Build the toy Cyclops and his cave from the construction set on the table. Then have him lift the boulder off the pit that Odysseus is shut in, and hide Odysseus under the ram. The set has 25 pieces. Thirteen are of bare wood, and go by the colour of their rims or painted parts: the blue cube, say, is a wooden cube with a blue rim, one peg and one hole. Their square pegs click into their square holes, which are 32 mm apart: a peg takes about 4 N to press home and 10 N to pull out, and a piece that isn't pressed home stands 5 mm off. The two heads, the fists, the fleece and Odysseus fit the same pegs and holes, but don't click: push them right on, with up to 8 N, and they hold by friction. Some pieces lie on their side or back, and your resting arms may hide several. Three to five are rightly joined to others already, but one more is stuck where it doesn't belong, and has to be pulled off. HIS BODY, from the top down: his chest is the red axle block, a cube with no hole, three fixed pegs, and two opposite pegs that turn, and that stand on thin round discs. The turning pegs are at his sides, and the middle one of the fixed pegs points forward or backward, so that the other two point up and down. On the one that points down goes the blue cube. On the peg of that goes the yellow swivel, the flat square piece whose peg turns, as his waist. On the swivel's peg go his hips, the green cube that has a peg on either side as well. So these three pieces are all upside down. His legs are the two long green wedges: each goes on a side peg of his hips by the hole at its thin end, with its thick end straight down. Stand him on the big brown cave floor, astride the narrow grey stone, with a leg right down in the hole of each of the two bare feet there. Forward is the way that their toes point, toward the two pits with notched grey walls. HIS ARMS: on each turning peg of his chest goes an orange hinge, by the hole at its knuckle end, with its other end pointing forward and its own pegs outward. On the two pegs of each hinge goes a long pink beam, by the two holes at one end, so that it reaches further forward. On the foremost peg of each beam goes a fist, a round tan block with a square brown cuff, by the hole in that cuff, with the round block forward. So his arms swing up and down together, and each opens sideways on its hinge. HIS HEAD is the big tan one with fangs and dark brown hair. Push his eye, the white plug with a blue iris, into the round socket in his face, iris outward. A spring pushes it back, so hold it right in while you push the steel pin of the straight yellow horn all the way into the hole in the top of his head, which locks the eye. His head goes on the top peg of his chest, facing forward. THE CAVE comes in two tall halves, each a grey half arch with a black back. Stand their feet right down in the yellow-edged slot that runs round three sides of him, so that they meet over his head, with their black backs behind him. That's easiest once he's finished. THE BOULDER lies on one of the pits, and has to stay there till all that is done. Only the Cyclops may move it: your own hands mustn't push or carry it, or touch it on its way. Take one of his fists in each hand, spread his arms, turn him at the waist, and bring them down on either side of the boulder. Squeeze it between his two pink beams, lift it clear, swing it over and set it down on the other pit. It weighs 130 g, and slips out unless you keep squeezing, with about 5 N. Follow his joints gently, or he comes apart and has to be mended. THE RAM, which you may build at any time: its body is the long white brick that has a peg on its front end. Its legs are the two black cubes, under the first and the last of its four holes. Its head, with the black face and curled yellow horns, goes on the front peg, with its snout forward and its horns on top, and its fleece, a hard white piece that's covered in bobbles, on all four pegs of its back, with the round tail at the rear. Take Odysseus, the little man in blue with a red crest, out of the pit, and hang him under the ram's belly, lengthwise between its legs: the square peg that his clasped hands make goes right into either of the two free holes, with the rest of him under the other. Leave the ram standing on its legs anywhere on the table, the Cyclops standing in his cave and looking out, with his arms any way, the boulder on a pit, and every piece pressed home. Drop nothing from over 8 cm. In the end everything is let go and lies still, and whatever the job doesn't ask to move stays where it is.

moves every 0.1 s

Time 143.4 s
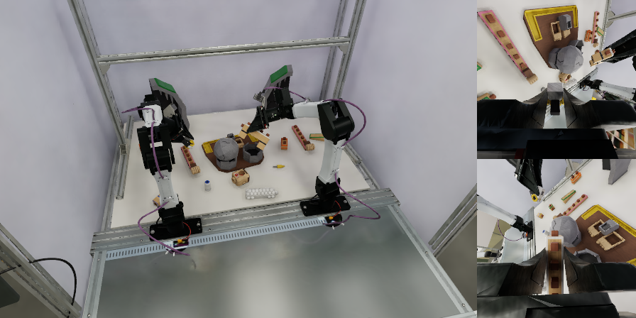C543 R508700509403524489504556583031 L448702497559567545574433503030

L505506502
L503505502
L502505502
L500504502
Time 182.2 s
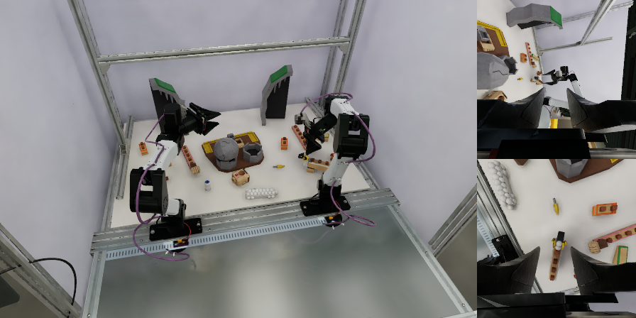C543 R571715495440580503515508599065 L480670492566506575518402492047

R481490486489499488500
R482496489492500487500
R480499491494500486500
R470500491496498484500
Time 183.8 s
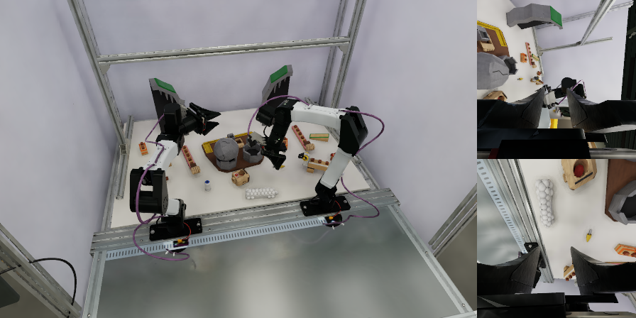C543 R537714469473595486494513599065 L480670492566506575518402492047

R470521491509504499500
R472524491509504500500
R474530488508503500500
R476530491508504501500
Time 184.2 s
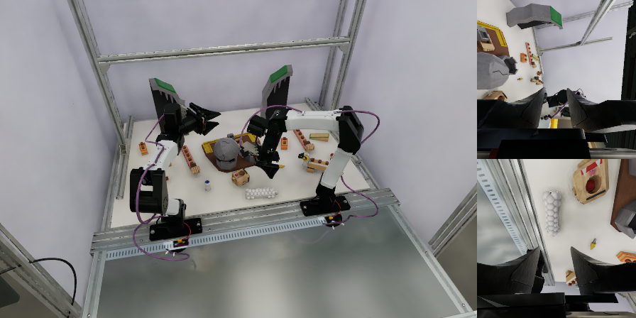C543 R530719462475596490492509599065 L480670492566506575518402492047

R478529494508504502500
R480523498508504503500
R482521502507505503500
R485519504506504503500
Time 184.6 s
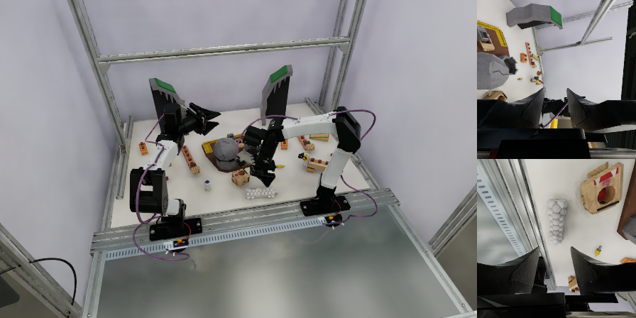C543 R526726456475597493492505600065 L480670492566506575518402492047

R487519505505504503500
R489517505505503502500
R490515505505503502500
R490514505505503502500
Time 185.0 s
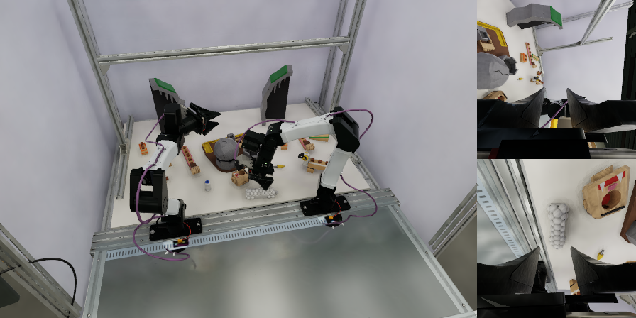C543 R525730455475597494492504600065 L480670492566506575518402492047

R491514505505503502500
R491515505505502502500
R492512506505502502500
R492510507504502502500
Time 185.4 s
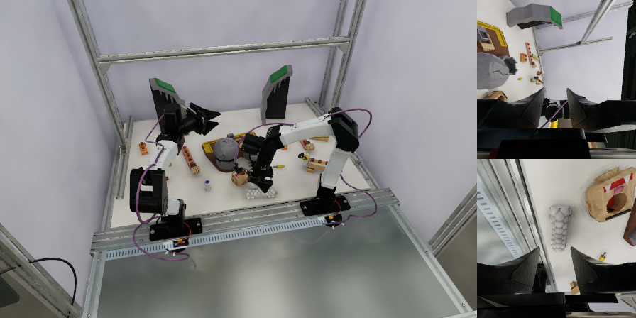C543 R524732454474596494492504600065 L480670492566506575518402492047

R493507508504503502500
R494506509504503501500
R495506508504503501500
R495507508504502501500
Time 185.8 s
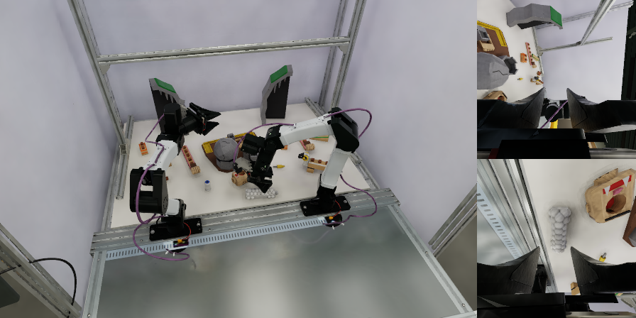C543 R524732454474596495493504600065 L480670492566506575518402492047

R495506508504502501500
R495506508504502501500
R495506508504502501500
R495506508504502501500
R495506508504502501500
R495506508504502501500
R495506509504502501500
R496506507503502501500
R498504505
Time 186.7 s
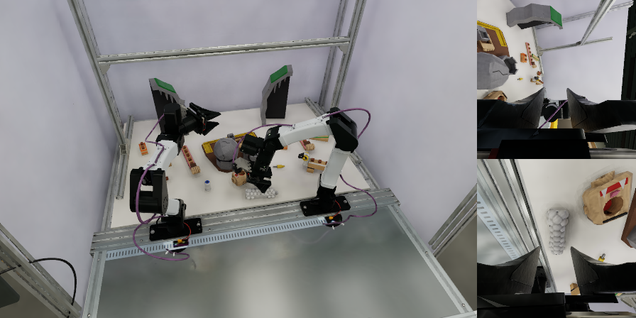C543 R523733455473596496493502600065 L480670492566506575518402492047

R498502504
R498501504
R499501504
R499501504
R499501503
R499501503
R499501503
R499501504
R499501504
R499501503
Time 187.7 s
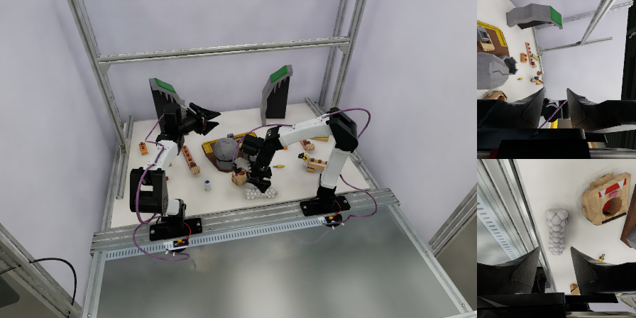C543 R523733455473596497493501600065 L480670492566506575518402492047

R499501502
R499501502
R500501502
hold
hold
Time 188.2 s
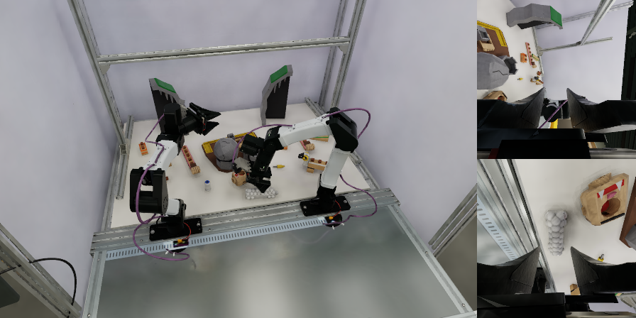C543 R523734456472596498494501600065 L480670492566506575518402492047

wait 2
R499507500501500499500
R498513500501500498500
R498519501501500497500
R497520502
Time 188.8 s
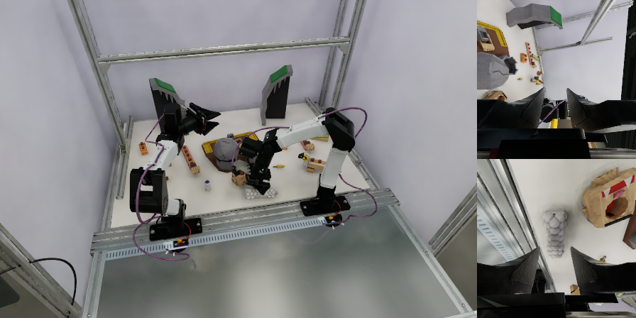C543 R523738456475597498494500600065 L480670492566506575518402492047

R496513501
R495510501
R495509501
R495510500
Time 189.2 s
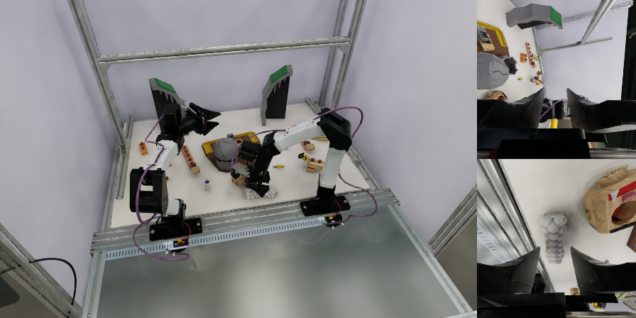C543 R522742456476597499495500600065 L480670492566506575518402492047

R497508500
R496507500
R496506500
R497508499
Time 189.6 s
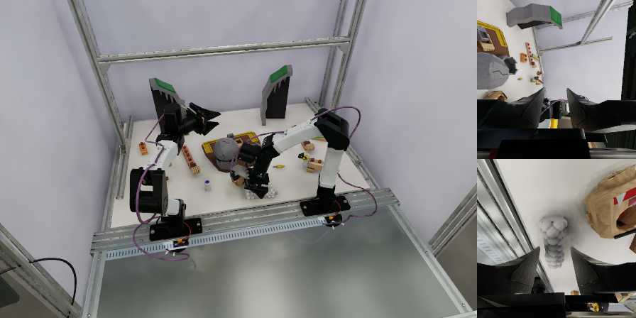C543 R522744457475597499495500600065 L480670492566506575518402492047

R498509499
R498506499
R497503499
R497500499
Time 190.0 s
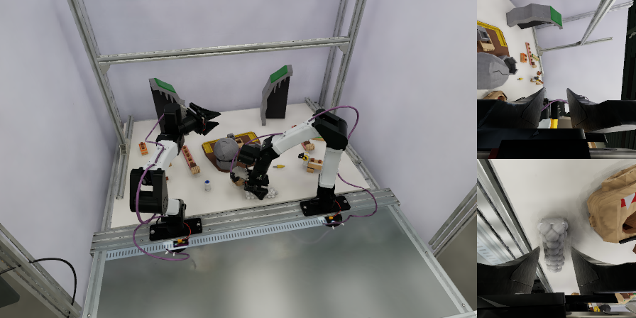C543 R521746457475597499495500600065 L480670492566506575518402492047

R498500499
hold
hold
R500500499500499499460
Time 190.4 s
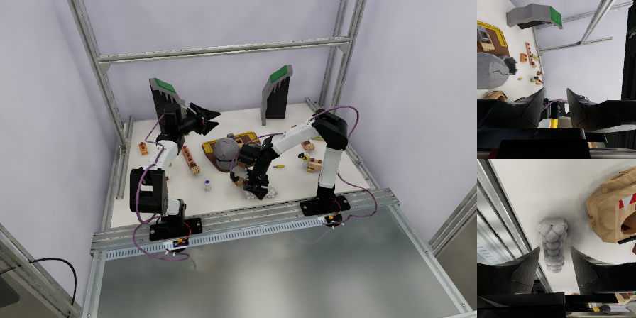C543 R521746457475597499495500600059 L480670492566506575518402492047

R500500499500499499460
R500500499500499499460
R500500499500499499463
R499499499500499499463
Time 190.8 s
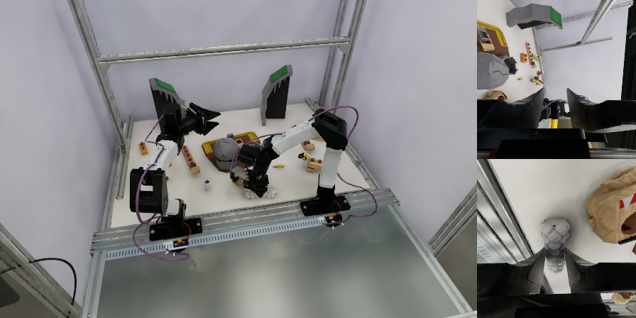C543 R521746457475597499495500600038 L480670492566506575518402492047

R500499499500499499463
R500499499
R499499499
R499499499
R499499499
R500500499
R499499498
R499499499
R499499499
R499499499
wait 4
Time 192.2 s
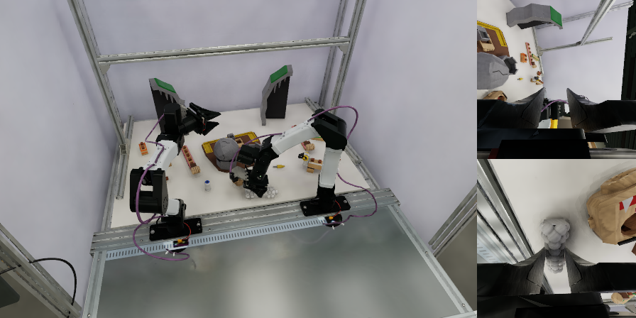C543 R521746457476597499495500600038 L480670492566506575518402492047

hold
hold
hold
R503489501
R506478503500501500490
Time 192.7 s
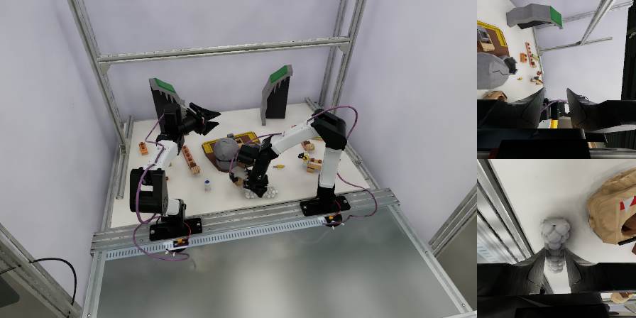C543 R521746457476597499495500600038 L480670492566506575518402492047

R515467508500503500490
R522458514501504503490
R529456519502506505490
R535460523502506505490
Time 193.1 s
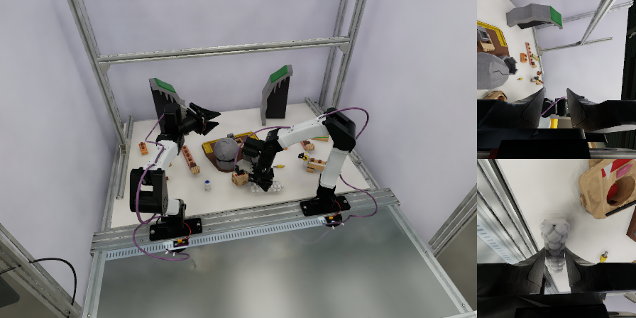C543 R528737459477597500499500600038 L480670492566506575518402492047

R537468522501505503490
R541474519500504501490
R543478516499504500490
R544478515499504501490
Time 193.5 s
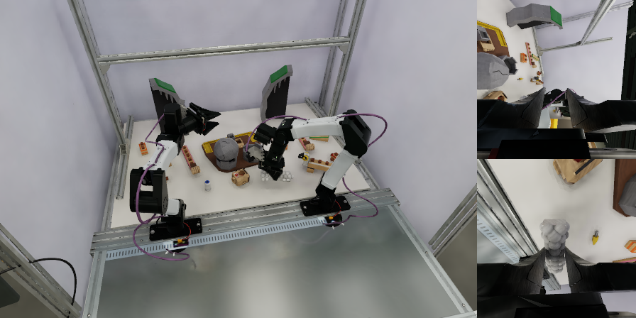C543 R539729467476597503508498600038 L480670492566506575518402492047

R533484509
R533485509499501501490
R534486509499501501490
R538483512499503502490
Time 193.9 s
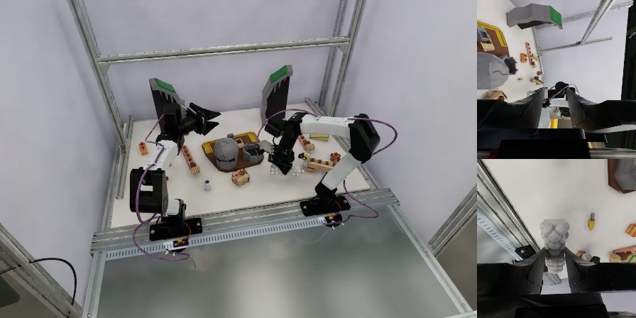C543 R549725471478597504513499599038 L480670492566506575518402492047

R541482515501504503490
R541483514501502503490
R534486512501501503490
R533488513501500503490
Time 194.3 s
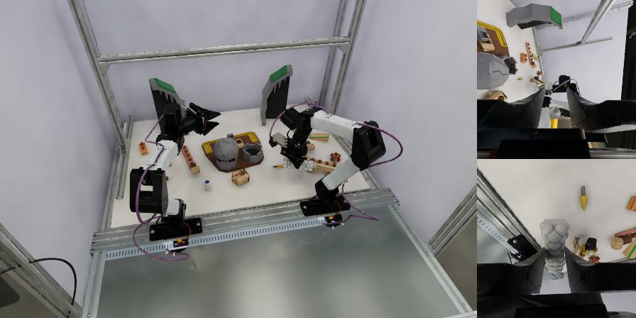C543 R561722476479598505521499598038 L480670492566506575518402492047

R533489514501500504490
R526490513502500504490
R528490514503500504490
R529491515504499504490
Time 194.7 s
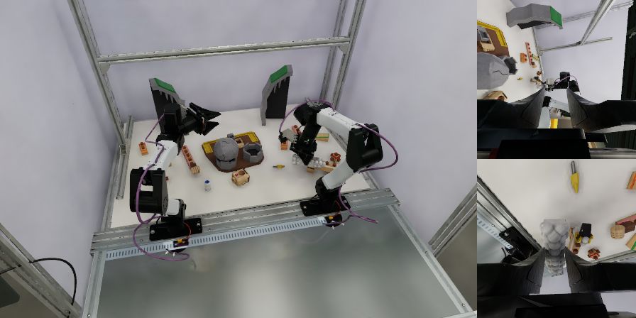C543 R571721480480598505526501596038 L480670492566506575518402492047

R524492513504499505490
R529493516504501504490
R527493516503499504490
R524494515503499504490
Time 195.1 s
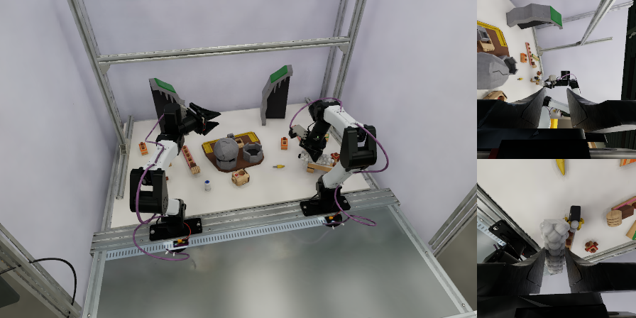C543 R582720486479597507533500595038 L480670492566506575518402492047

R523497514503500503490
R517499511503498503490
R516500511504499504490
R514499511504499503490
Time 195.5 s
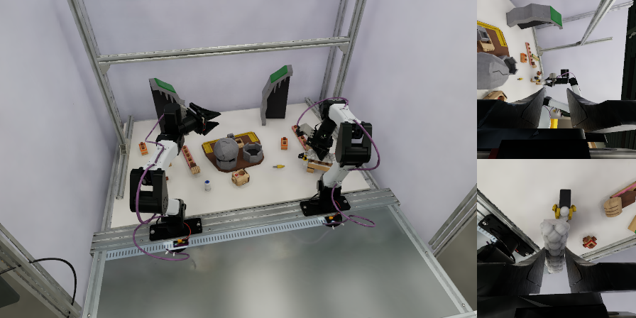C543 R589721488479597507535501594038 L480670492566506575518402492047

R507498510504499503490
R503499509504498503490
R502501508505499503490
R503503508505500503490
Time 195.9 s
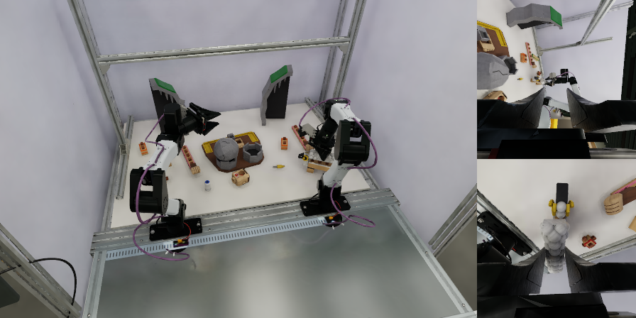C543 R591722489478597507534501594038 L480670492566506575518402492047

R503505507505500503490
R503507505504500503490
R502509503502500503490
R501509501501500503490
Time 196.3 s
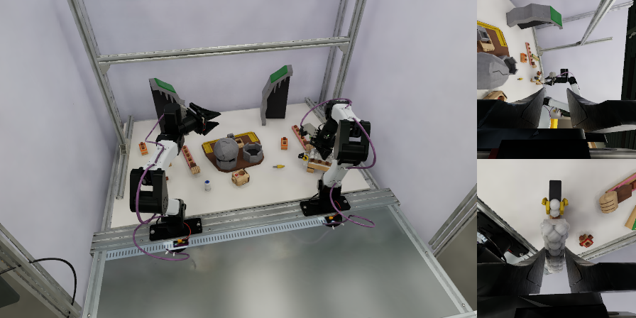C543 R593722491478597509534499594038 L480670492566506575518402492047

R499507501501500503490
R498505500502500503490
R498504499502500503490
R498504498501500503490
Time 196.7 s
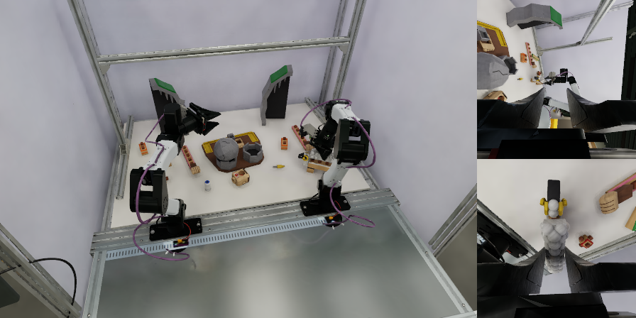C543 R593723491478597509534499594038 L480670492566506575518402492047

R498503498501500503490
R498503498502500503490
R498503498501500503490
R498503498501500503490
R498502498502500503490
R498502498502500503490
R498502498501500503490
R498503498501500503490
R499505499502500504490
R499508499502500504490
R500511500502499504490
R499509500502499504490
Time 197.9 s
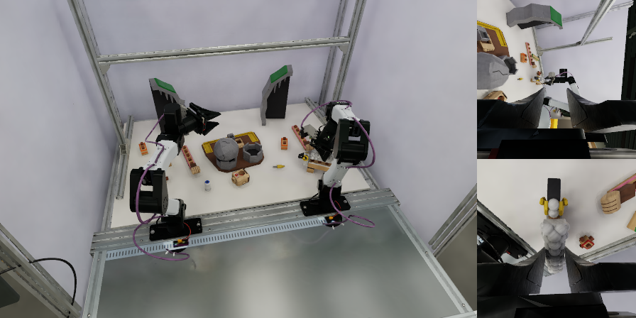C543 R593725491478597509534499594038 L480670492566506575518402492047

R499506501502499503490
R498504500502500503490
R498504499502500503490
R498504499502500503490
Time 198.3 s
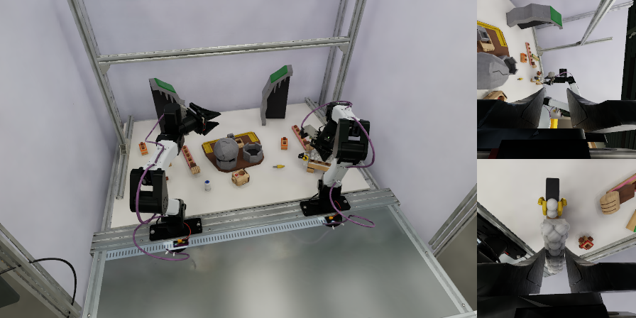C543 R593725492478597509534499594038 L480670492566506575518402492047

R498504498502500503490
R498503499502500503490
R498503498502500503490
R498502498502500503490
R498502498502500503490
R498502498501500503490
R498502498501500503490
R498502498502500503490
R498502498502500503490
R498502498501500503490
R498502498501500503490
R498502498501500503490
R498502498501500503490
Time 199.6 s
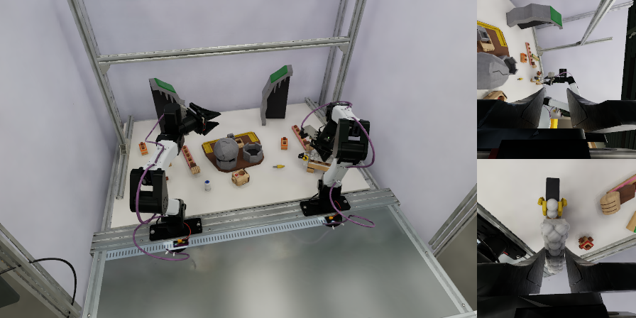C543 R593725492477597510533499594038 L480670492566506575518402492047

R498502498502500503490
R498502498501500503490
R498501499
R498500501
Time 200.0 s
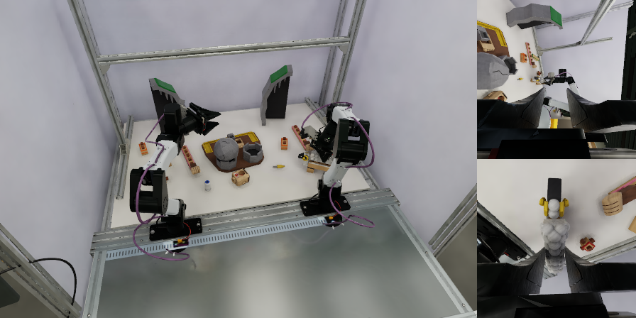C543 R593726491476597509534500594038 L480670492566506575518402492047

hold
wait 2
R498500501
R498499501502500502490
hold
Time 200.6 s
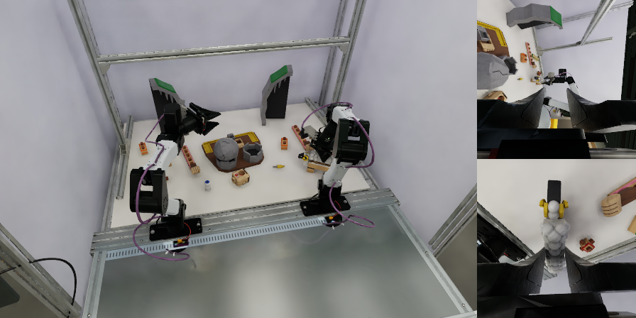C543 R593726491475596509533499594038 L480670492566506575518402492047

hold
hold
hold
hold
hold
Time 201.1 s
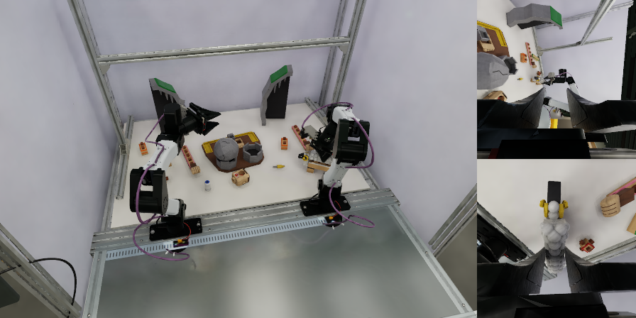C543 R593726491474596510534499594038 L480670492566506575518402492047

hold
hold
R500501500
R500501499499500499490
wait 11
